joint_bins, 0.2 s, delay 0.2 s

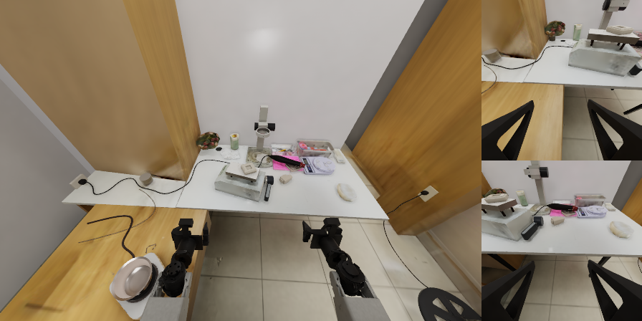R joints 30 -3 -4 126 -4 -27 1, 452 -251 130, 93 0 -36, 0 -100 -1, 89. L joints -31 5 3 -125 5 27 -1, 445 250 117, 92 1 -38, 0 -100 -1, 89. Torso joints -275. Base. Camera 154 62 746, 74 0 -67, 1 -100 1

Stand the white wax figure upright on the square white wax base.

128 128 128 128 128 128 128 253 128 128 128 128 128 128 128 252 128 136 128 128
